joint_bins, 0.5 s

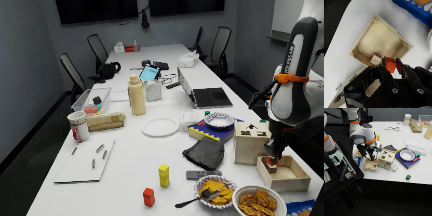R joints -30 17 -2 -165 -9 183 -17, 288 -166 102, 0 -1 -100, 15 99 0, 31. Camera 86 540 625, 68 -61 -42, -70 -71 -8

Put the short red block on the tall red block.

146 120 148 135 130 113 152 0
